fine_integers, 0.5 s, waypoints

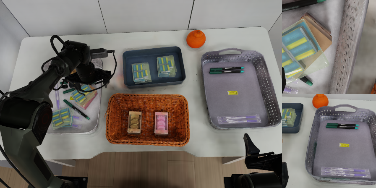R 113 -302 281, 88 2 -48, 4 -100 3, 100. L 371 222 110, -2 5 -100, 10 -99 -5, 94. Camera -2 1 864, 40 4 -92, -3 -100 -6
11330,-30177,28078,26957,787,15910,9980,37147,22227,10976,-30901,-1485,342,9370

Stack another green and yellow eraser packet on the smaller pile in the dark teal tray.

11335,-30178,28085,26955,791,15910,9980,29136,37309,9015,-31143,-5487,3533,9412
